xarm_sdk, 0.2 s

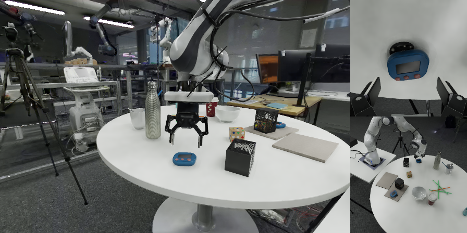R 495 320 53, -23 21 -95, -71 -71 1, 87. Camera 71 625 300, 82 -51 -26, -53 -85 1
arm.set_servo_cartesian([495.5, 320.1, 53.0, 179.3, 18.0, -45.3])
arm.set_gripper_position(843)

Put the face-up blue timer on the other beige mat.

arm.set_servo_cartesian([492.1, 323.7, 31.4, 179.7, 18.2, -45.1])
arm.set_gripper_position(846)
